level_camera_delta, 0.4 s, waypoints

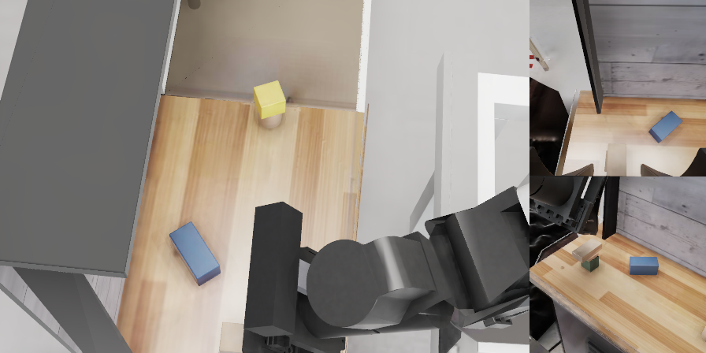R -1 712 166, -79 61 6, 9 1 100, 51. Camera 831, 0 92 40, 100 0 0

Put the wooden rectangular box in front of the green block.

R510517503501502495501
